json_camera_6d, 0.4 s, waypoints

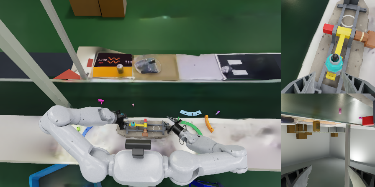R 187 194 1239, -68 -52 52, -73 59 -36, 45. L -97 207 1223, 57 24 79, 28 84 -46, 33. Camera 1317, -2 -53 -85
{"right": {"position": [0.187, 0.194, 1.239], "rotation": [0.114, 0.619, 0.777, -0.727, 0.586, -0.359], "gripper": 0.045}, "left": {"position": [-0.097, 0.207, 1.223], "rotation": [0.770, -0.487, -0.413, 0.284, 0.841, -0.461], "gripper": 0.033}}

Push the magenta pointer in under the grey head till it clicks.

{"right": {"position": [0.187, 0.194, 1.238], "rotation": [0.116, 0.617, 0.778, -0.725, 0.588, -0.359], "gripper": 0.045}, "left": {"position": [-0.207, 0.089, 1.224], "rotation": [0.671, -0.586, -0.454, 0.557, 0.803, -0.213], "gripper": 0.046}}
